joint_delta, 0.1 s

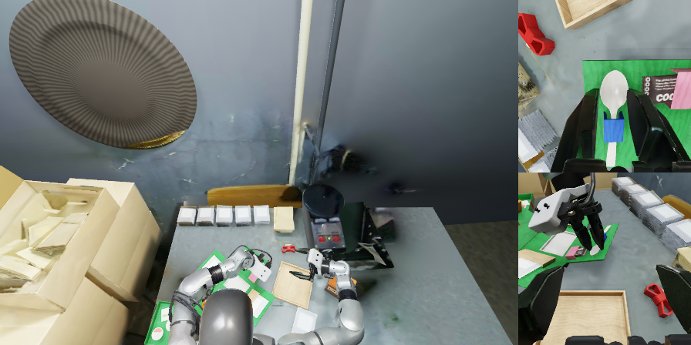R joints -39 -76 42 29 69 -22 74, 298 -208 159, 36 86 -35, 93 -38 2, 81. L joints -88 21 -79 22 1 16 -50, 329 -77 64, 20 -41 -89, -66 61 -44, 23. Camera -50 -46 1071, 66 -4 -75, -4 -100 1

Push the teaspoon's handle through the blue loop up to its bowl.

R500500500500500500500501 L497508504511498482497477
